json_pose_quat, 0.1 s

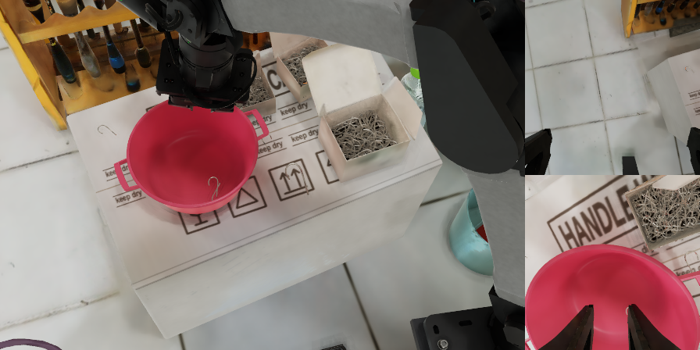R 318 11 107, 21 10 -97, -19 -97 -14, 22. L 272 353 314, 47 1 -88, -1 -100 -1, 90. Camera -117 -4 714, 47 -6 -88, -14 -99 0
{"right": {"position": [0.318, 0.011, 0.107], "rotation": [0.060, -0.988, 0.100, -0.098], "gripper": 0.022}, "left": {"position": [0.272, 0.353, 0.314], "rotation": [0.004, -0.970, 0.005, -0.242], "gripper": 0.090}}

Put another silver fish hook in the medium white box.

{"right": {"position": [0.277, 0.013, 0.064], "rotation": [0.007, -0.992, 0.104, -0.076], "gripper": 0.021}}
